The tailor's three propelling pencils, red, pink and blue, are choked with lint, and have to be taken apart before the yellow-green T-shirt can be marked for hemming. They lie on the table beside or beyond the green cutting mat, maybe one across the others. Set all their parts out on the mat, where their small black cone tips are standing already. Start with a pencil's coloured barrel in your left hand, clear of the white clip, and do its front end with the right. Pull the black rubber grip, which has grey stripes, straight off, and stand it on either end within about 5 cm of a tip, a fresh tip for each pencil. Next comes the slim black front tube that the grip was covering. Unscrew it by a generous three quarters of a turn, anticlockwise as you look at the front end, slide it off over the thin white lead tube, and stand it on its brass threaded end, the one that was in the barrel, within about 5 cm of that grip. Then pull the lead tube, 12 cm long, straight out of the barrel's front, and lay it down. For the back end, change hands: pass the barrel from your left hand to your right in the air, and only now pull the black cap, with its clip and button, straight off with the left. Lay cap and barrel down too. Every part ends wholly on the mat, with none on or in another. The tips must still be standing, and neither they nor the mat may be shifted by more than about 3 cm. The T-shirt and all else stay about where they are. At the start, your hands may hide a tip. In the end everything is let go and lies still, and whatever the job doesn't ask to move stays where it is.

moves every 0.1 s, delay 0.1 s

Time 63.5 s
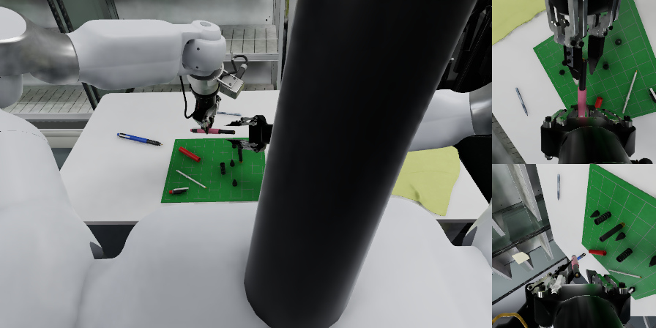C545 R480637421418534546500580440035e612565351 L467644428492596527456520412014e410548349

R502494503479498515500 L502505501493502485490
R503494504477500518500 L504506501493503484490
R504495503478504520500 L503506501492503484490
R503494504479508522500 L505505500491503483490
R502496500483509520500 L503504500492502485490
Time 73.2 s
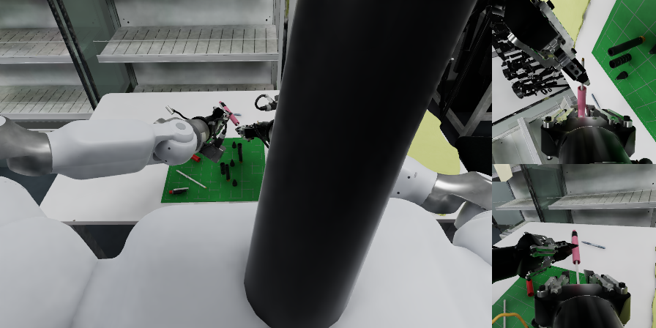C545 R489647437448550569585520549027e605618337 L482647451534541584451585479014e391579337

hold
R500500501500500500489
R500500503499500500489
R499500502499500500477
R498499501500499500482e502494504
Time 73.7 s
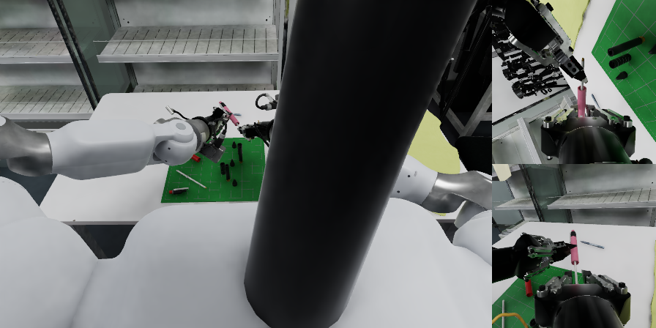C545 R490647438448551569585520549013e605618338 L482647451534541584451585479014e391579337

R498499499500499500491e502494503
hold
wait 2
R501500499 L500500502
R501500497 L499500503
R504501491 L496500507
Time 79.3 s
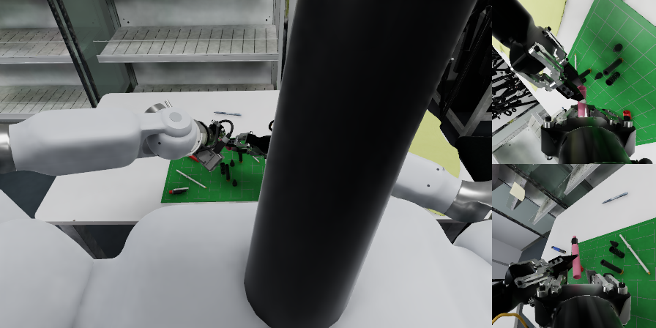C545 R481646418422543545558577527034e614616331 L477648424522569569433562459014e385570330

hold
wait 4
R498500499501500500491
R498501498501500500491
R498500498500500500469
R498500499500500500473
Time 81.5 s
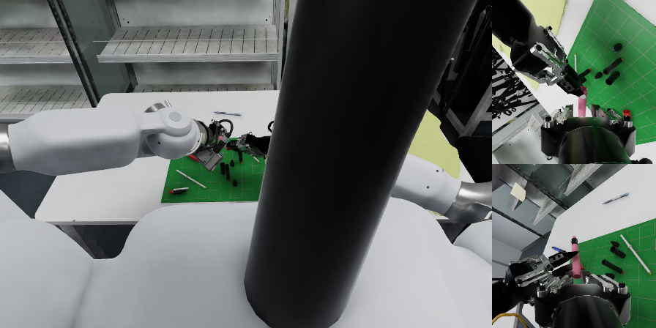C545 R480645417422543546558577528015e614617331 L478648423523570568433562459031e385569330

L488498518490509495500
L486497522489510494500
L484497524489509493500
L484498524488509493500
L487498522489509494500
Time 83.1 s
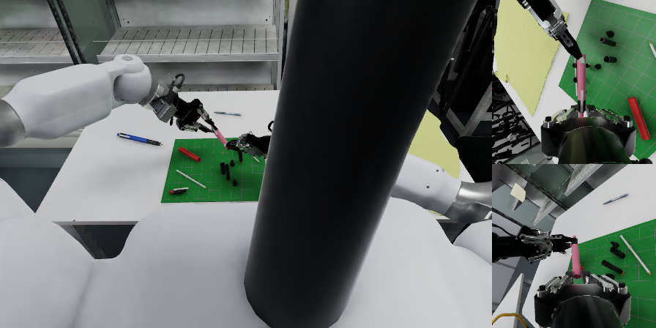C545 R480645418422542546558577528015e614617331 L471648435553578533432562460014e388570334

L486501522
R499500498 L486500521
L494501510
L498501504
hold
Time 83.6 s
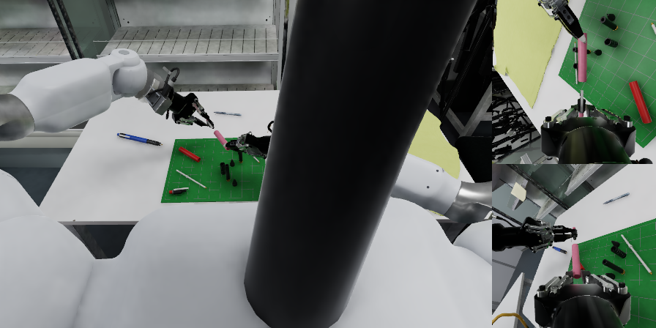C545 R480645417422542545558577528015e614616331 L467649443552578534433562460014e391570337

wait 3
R496501491505498497490 L493506501494494504490
R490502482509495493490 L487511502488487507490
R482505461516490484490 L485514488482477513490
R480507449523488477490 L481518472477469519490
R488512450525487472490 L491514451476468520490
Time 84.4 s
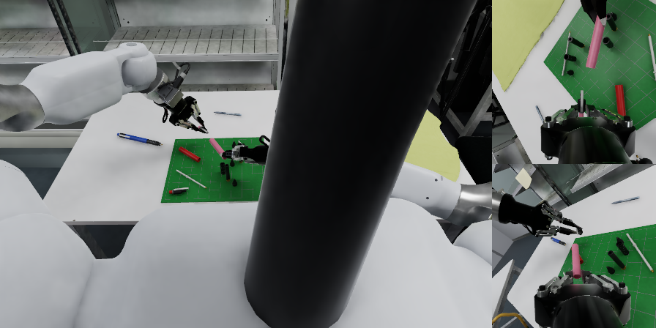C545 R477648408426547548567558546015e614616331 L460654439532591527441541430014e395567341

R500519460524488468490e496495509 L495510442478468521490
R509525478519491471490e495495510 L498514446483474519490
R512530488514493476490 L500519456488479516490
R510529498508496486490 L498523474493488509490
R502524498502498495490 L500523490498497503490
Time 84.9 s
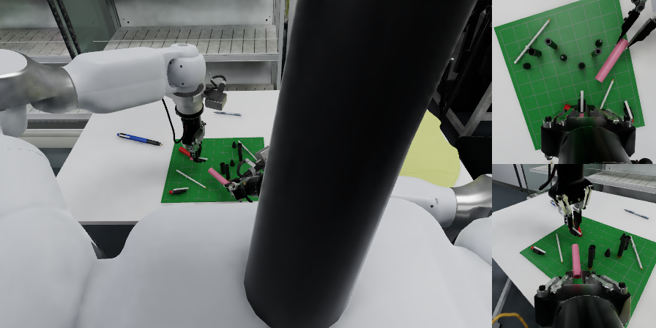C545 R480661395443560556572503570015e612613335 L459662415495600502477501403014e405562349

R500516501e498495506 L498518497
R499511499e498493507 L498512498e505497503
R499502502501500500514 L499505499499500500514e505491502
R499500501500500500513 L497500500500500501514
R500500501500500500511 L497499501500500501511
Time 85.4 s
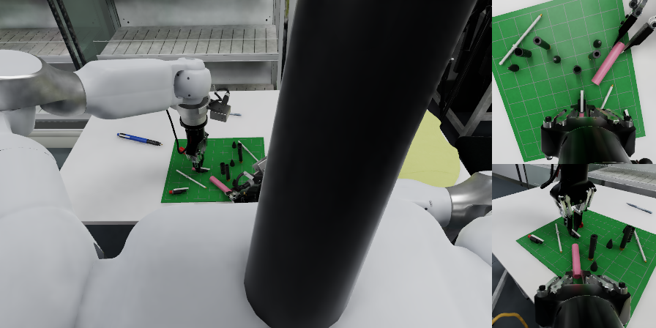C545 R481668394444561556571500570020e612612337 L459668413493600500479499402019e407562351

hold
Re499496504
Re499496504
hold
hold
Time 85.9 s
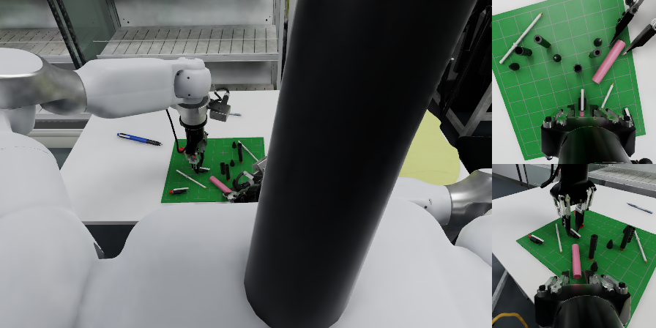C545 R480668394444561556571500570027e612611337 L459668414493600500479499402025e408562351

hold
R502494497 L500493500
R505489494 L501486500
R508474491502501503500 L494477507
R510464489504503507500 L485473512501501500500
R503460494506504511500 L466480528502502501500e498483496
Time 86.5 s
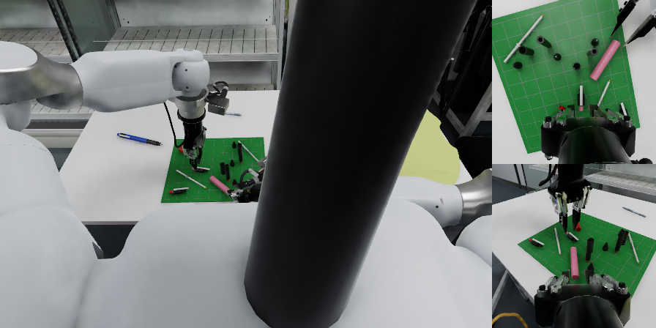C545 R484661393444558559573501569027e615610335 L457662414492600499478498403025e407559350

R496464500507505514500 L452491537501503501500e501490499
R492469508507505514500 L441499541502501502505
R491475510506505513500 L440501541502501502505
R488476513506504514500 L441502539502501502505
R486477514506504514500 L440501539503500503500
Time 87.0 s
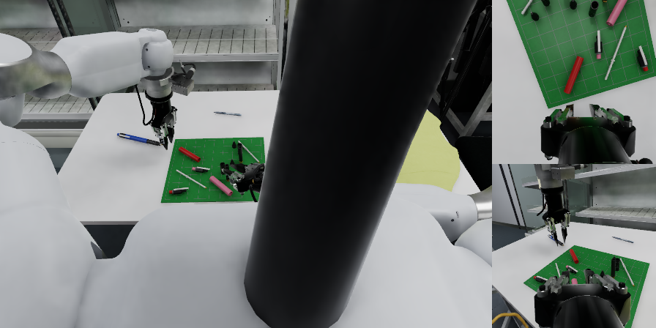C545 R481643396438536570577511563027e617612331 L432658432491600503471500404029e407557350

R486479517507504516506 L442500538504501503500
R485479518508504517506 L442500538505501503500
R490488514506504514505 L455502528504500503505
R492492509505503511500e488519494 L468505518503500502505
R496498504502501506500e494512494 L486505508
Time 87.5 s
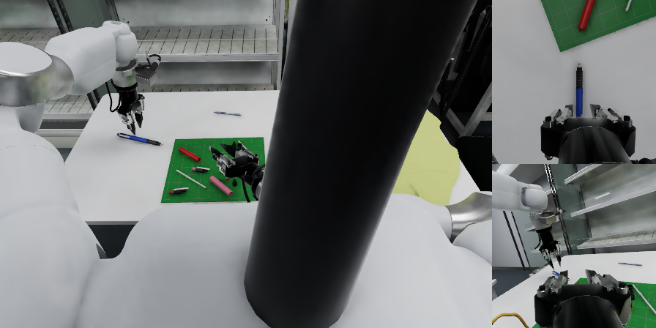C545 R475632404437510577576525559033e611619331 L406658448486599510469505405033e411562353

L495503502
hold
hold
L500502499
L500502499
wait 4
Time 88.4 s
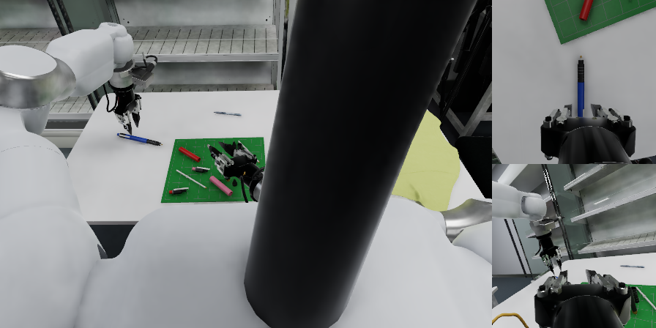C545 R474632404437507577576528559033e610622329 L404659449486598511468506405035e412564353

hold
L499509501500500500496
L498517502
L497523501500500500493
L497522502500500500495
L497517501500499501495
L499511501
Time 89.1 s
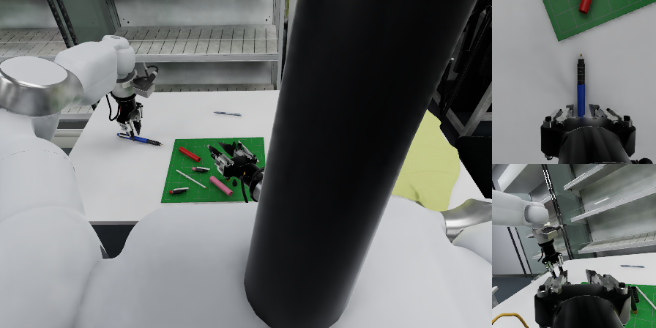C545 R474632404437507577576528559033e610622329 L403667450486598511468506405029e413568354

L499504501500500500472
L499501501500500500473
L499500500500500500483
L501500500500500500486
L501500500500500500486
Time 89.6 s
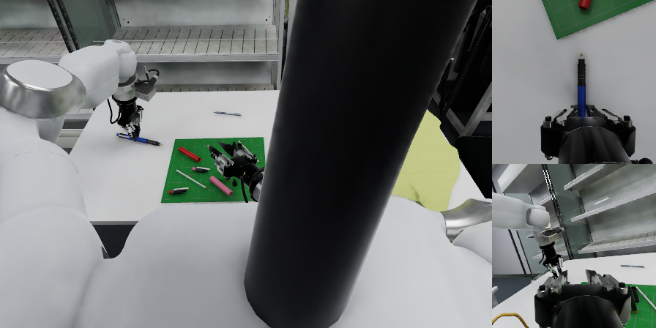C545 R474632404437507577576528559033e610622329 L403669450486598511468506405014e413570355

L501500500500500500486
L500493500
L500486500
L508474496500500494490
R499500500 L517467492499500489490
R498500502 L535471482499501481490
R496501504499500501500 L553480473498503476490
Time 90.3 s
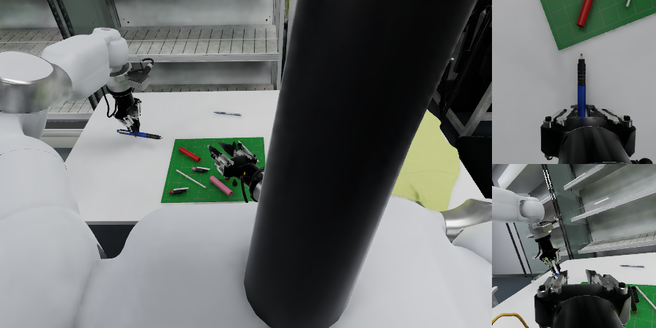C545 R474632404437507577576528559033e610622329 L408661447497600509469508405014e408566351

R495500505 L558486464496503476490
R495499506499501501500 L560487464496503477490
R495498505 L560486464496503477490
R495498505499500501500 L558486462496502477490
R496499506499501502500 L554486462495503477490
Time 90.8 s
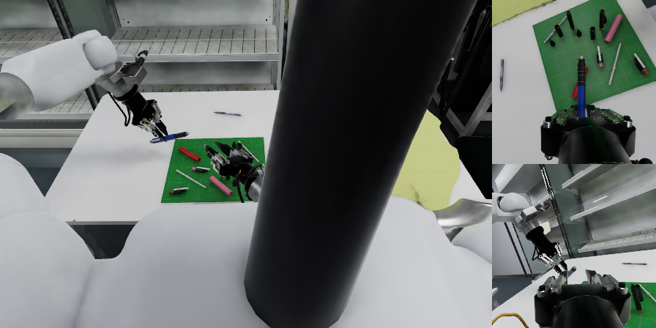C545 R471633406437508577575530558033e607624331 L438654430539592504471516406014e395565341

R495498506499501502500 L552484462494503476490
R493499507 L535488474495502482490
R493500509499500501500 L518493485497502489490
R496499506 L507496495499501495490
R499498503 L501498500
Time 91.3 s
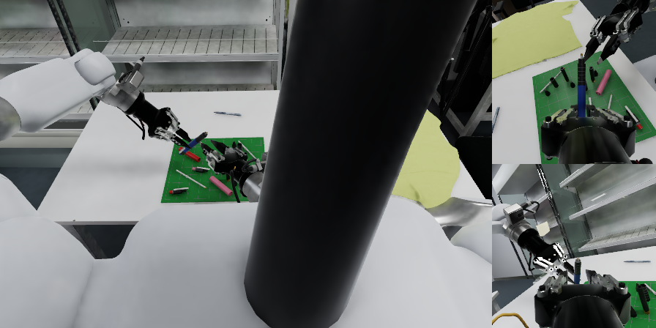C545 R468633409437508578575534557033e604625332 L456649418565576496473519406015e389570335

R500498501
R500498501 L500498501
R500498501
R500498501
R500498501
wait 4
R495501508
R490502516500501500500
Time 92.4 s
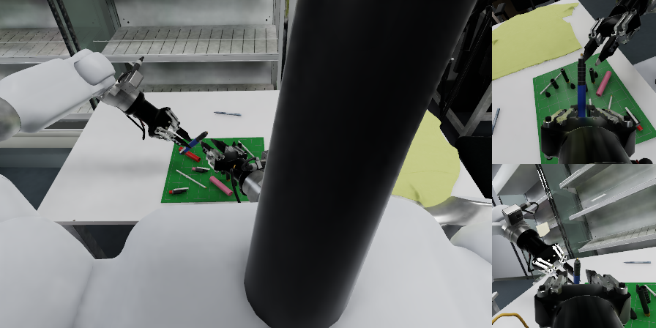C545 R468633410437508578575534557033e603625333 L457648418566575496473519406015e389570335

R490502517500501500491
R492502513500501500491
R497502508500501500469
R499501503500500500474
R501501501500500500485
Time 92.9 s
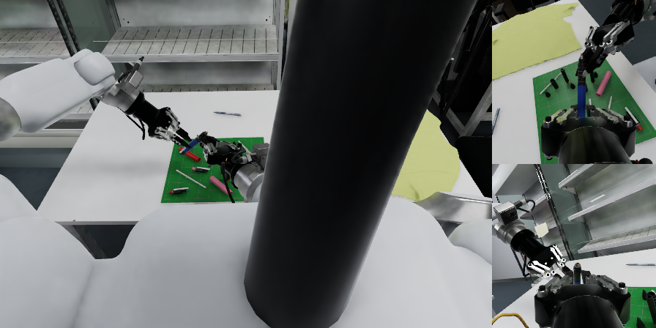C545 R464634415438508578575534556014e599626336 L456648418566575496473519406015e389570335

R501500500500500500488
R501500500500500500488
R501501500500500500488
R503497499 L500501500
R506493497 L500501501
R514482492 L498503502e502494502
R520473488 L495504502e502494502
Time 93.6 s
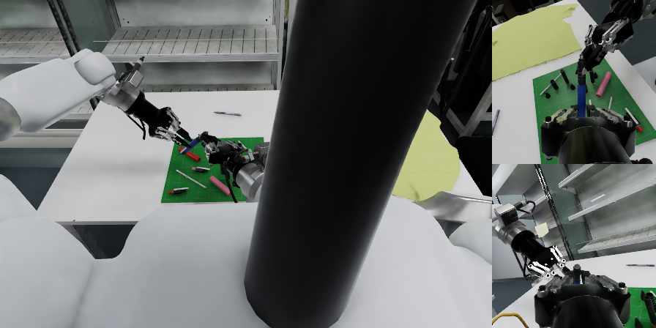C545 R466632414438508578575534556013e601625335 L457648418566575496472519406015e389570335

R519471487e519494489 L492505502
R516474488e516495489 L495504502
R509487492 L498503500
R502496496 L499503499
L500503498
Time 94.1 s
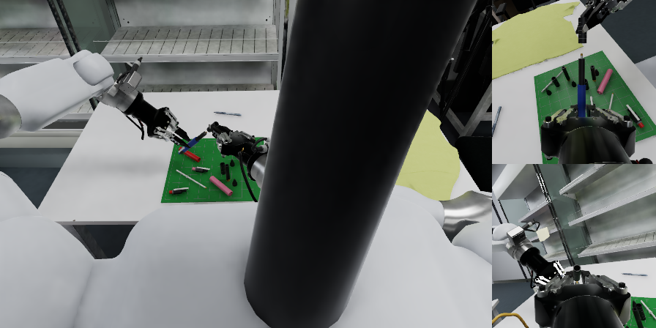C545 R473621410438507578575534557013e608621332 L455649419566575497473519406015e390569336

L500502499
L500502499
L499502499
L499502498
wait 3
R506509494496501493490
R512519488493502486490
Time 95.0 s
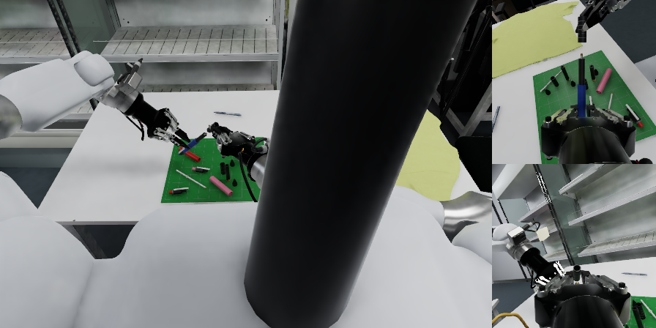C545 R474623410439510578576533556013e608621332 L455650418566575496473519406015e390569336

R518533480489501478490
R522550475485500472490
R523554475484498472490
R523555476483496473490e494496510
R516546485487497481490e494498508
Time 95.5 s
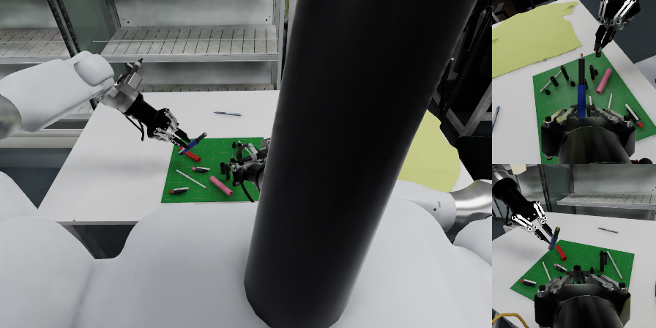C545 R485648399454555570586508551013e610617334 L455650418566575496473519406015e390569336

R508537494493499490490
R504528499497499495490
R501520500e500494505
R500512501e501490507
R502506503
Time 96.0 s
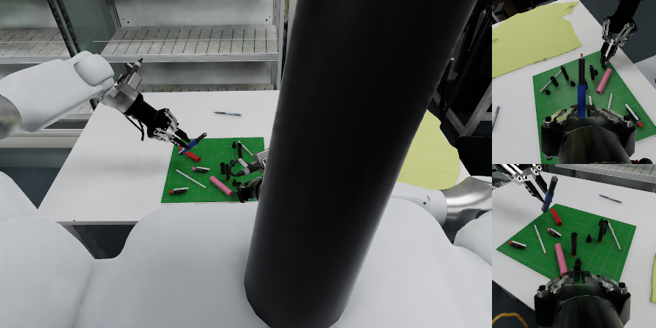C545 R488664395460567563585501553013e608616337 L455650418566575496473519406015e390569336

R502503503500501500516
R502502502500501500516
R502502501500500499513e500492506
Re500492506
R501498503
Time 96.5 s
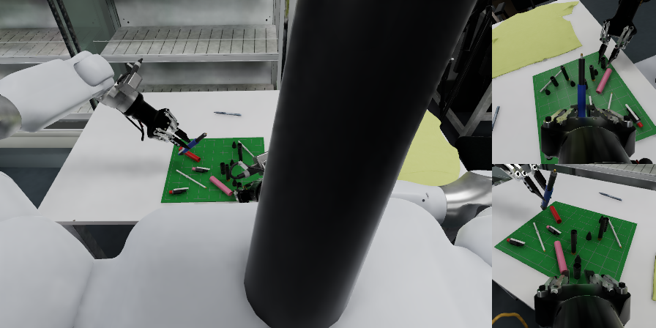C545 R489665395461568563585500553028e609614338 L455650418566575496473519406015e390569336

hold
hold
hold
hold
hold
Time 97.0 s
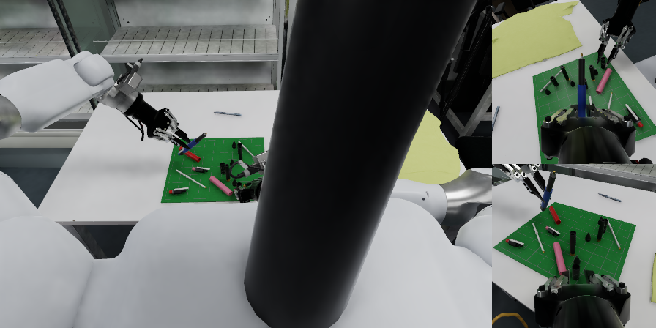C545 R489665396461567563585500553028e609613339 L455650418566575496473519406015e390569336

hold
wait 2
R502494497
R504488494
R506471492498503510500 L503500501506497501490
R508458492496507520500 L506500501512495501490
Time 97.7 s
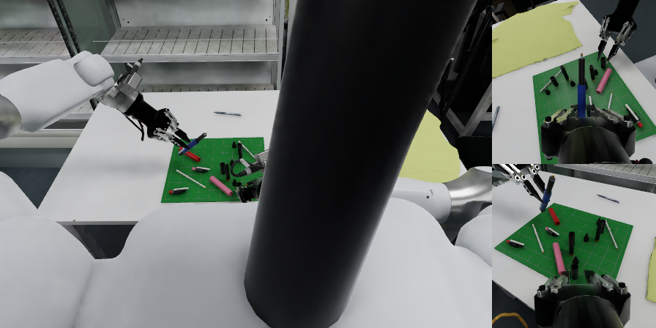C545 R490661394460567563586503551028e611611337 L455650419566575498474520406015e389568334

R510451503491510534500 L517496496520493503490
R507449512486511544500 L526493495526491505490
R513455523482512544500 L537486487528492505490
R510462523478510544500 L540483487528491505490
R504478527478508538500e504512479 L538483486525492505490
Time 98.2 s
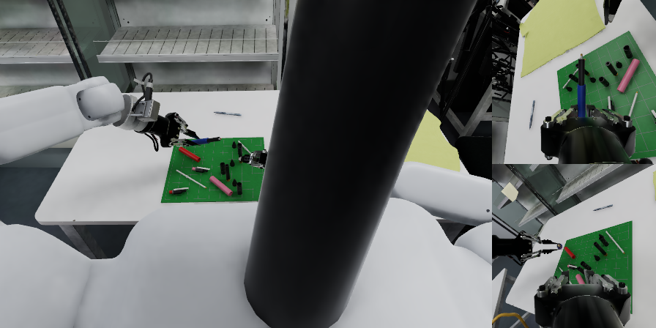C545 R493637398431546556567569526028e627607322 L463648421554573542487557419015e378566317

R496490528479506532500e491524492 L533484487522493505490
R485503523486502519500 L520493489512497502490
R480509522495501507500 L511499491503500500490
R481507514
R488504509
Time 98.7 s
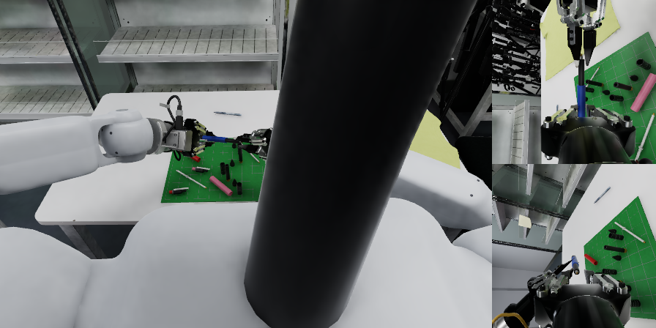C545 R488635410420532551537593501028e623614320 L473643418545562564489575434015e376568313

R495502505
R497500501
hold
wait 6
R499500500501497501493
R498500500501495502493
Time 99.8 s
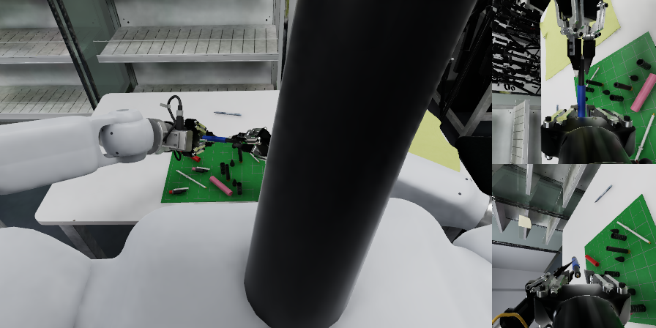C545 R485635411419531550537593502027e621616322 L473643418545563564489575434015e376568313

R501502502500498501474
R502502501500500500478
R501500500500500500488
R500499500500500501490
R500499500500500501490
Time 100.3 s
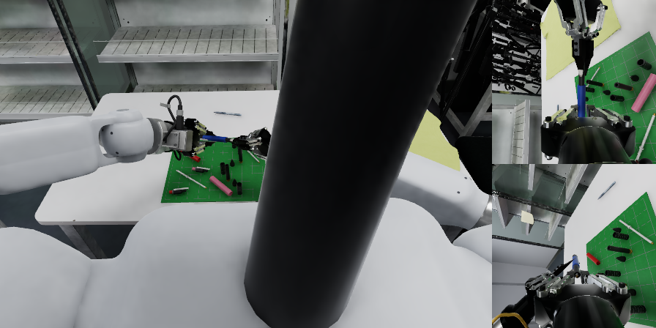C545 R485636411418530548536593503011e621616322 L473643418545562564489575435014e376568313

R500500500500500500490
R500500500507497496490
R500500499514495492490
R500500500526490483490
R500499500537486476491
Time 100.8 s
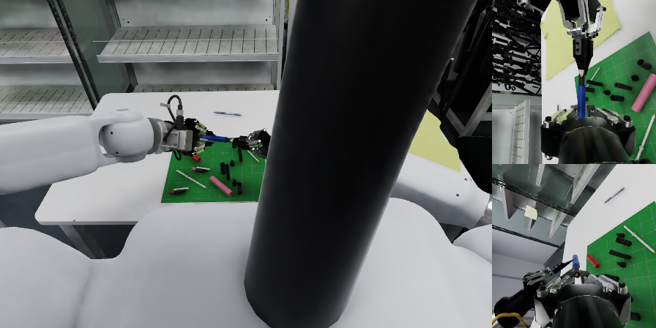C545 R485636411417530548543588521010e621615323 L473643418545562564489575435014e376568313

R500499500543484474491e504491504
R500498499544484473491e503492503
R499498499544484473491
R499497499545483472491
R498497499545483472491
